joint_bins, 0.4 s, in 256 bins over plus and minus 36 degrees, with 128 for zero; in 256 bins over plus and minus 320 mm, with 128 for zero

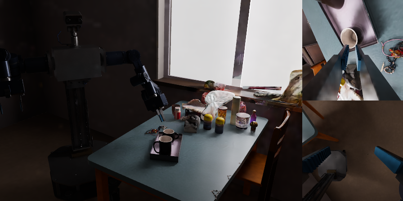R joints 166 -58 58 129 93 -135 -94, 379 -420 318, 28 2 -96, -2 -100 -3, 92. L joints -105 -71 134 -130 3 118 25, 506 443 147, 42 23 -88, -82 -33 -48, 14. Torso joints 557. Base. Camera 1914 -308 862, -85 40 -34, 43 90 0

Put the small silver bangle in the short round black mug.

128 128 128 128 128 128 128 254 128 137 133 126 117 124 134 34 128 128 128 128
